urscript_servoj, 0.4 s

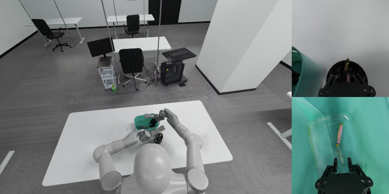R joints 73 17 -79 -48 20 22 62, 572 -20 67, 10 48 -87, 100 -4 9, 26. L joints -61 25 81 -99 -67 47 11, 433 -100 86, 36 -58 -73, -89 -45 -8, 19. Camera -74 37 1202, 68 -1 -73, -3 -100 -1
servoj([1.2694, 0.2890, -1.3837, -0.8391, 0.3534, 0.3893, 1.0809]) # right
rq_move(161) # right
servoj([-1.0608, 0.4334, 1.4143, -1.7341, -1.1706, 0.8235, 0.1945]) # left
rq_move(185) # left

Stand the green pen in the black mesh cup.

servoj([1.2760, 0.2990, -1.3810, -0.8551, 0.3560, 0.3982, 1.0856]) # right
rq_move(156) # right
servoj([-1.0627, 0.4379, 1.4098, -1.7427, -1.1754, 0.8296, 0.1973]) # left
rq_move(181) # left
